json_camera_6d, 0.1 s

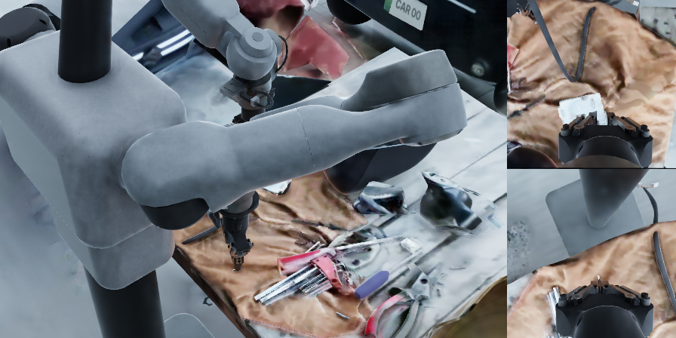R -32 196 1284, 1 74 67, -31 -63 71, 3. L -1 -16 1426, 0 74 67, -73 -46 51, 17. Camera 1015, 0 -75 -67
{"right": {"position": [-0.032, 0.196, 1.284], "rotation": [-0.950, 0.214, -0.227, -0.312, -0.634, 0.707], "gripper": 0.003}, "left": {"position": [-0.001, -0.016, 1.426], "rotation": [-0.687, 0.486, -0.541, -0.727, -0.459, 0.511], "gripper": 0.017}}

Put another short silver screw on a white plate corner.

{"right": {"position": [-0.032, 0.196, 1.284], "rotation": [-0.950, 0.214, -0.227, -0.312, -0.634, 0.707], "gripper": 0.003}, "left": {"position": [-0.003, -0.019, 1.427], "rotation": [-0.712, 0.469, -0.523, -0.702, -0.475, 0.530], "gripper": 0.018}}
